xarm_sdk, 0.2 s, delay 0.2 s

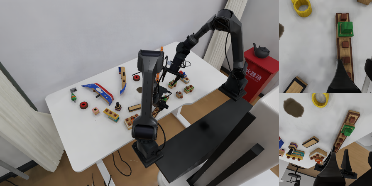R 254 -60 146, -12 50 -86, -84 -51 -18, 58. L 201 44 61, 18 -47 -87, -93 -37 1, 42. Camera -257 508 932, 53 -37 -77, -57 -82 0
right.set_servo_cartesian([254.3, -60.5, 146.3, -168.0, 29.0, -52.8])
right.set_gripper_position(397)
left.set_servo_cartesian([201.3, 43.6, 61.5, 179.6, -29.9, -68.0])
left.set_gripper_position(286)

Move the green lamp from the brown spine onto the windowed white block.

right.set_servo_cartesian([246.5, -51.6, 99.0, -176.3, 30.3, -63.5])
right.set_gripper_position(389)
left.set_servo_cartesian([201.3, 43.7, 61.5, 179.7, -29.9, -68.0])
left.set_gripper_position(288)
